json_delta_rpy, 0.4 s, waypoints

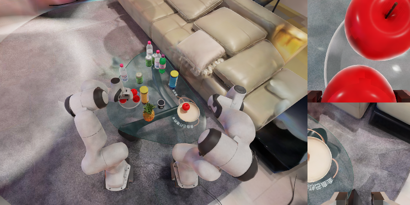R 301 -504 263, 0 0 -100, -51 -86 0, 26. L 564 245 47, 2 -2 -100, -1 -100 2, 78. Camera -192 -14 1268, 51 -1 -86, -3 -100 0

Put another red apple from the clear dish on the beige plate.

{"right": {"position": {"x": -0.2, "y": -0.2, "z": 0.0}, "rotation": {"roll": -0.1, "pitch": 0.1, "yaw": -0.1}, "grip": 0.33}, "left": {"position": {"x": 1.3, "y": -1.8, "z": 0.0}, "rotation": {"roll": 0.4, "pitch": -0.1, "yaw": 0.5}, "grip": 0.82}}
